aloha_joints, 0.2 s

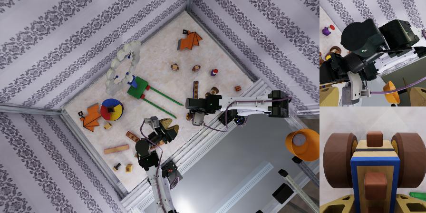R joints 44 85 55 -54 -8 -88, 170 -105 68, -4 16 -99, 73 68 8, 31. L joints -17 68 35 28 74 -52, 214 60 266, -5 -100 -3, -53 0 85, 66. Camera 259 98 950, 9 -6 -99, -65 -76 -1
[-0.303, 1.194, 0.615, 0.488, 1.287, -0.915, 0.69, 0.767, 1.480, 0.958, -0.951, -0.146, -1.542, 0.33]

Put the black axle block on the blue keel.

[-0.303, 1.194, 0.615, 0.488, 1.287, -0.915, 0.69, 0.789, 1.508, 0.953, -0.991, -0.148, -1.546, 0.00]
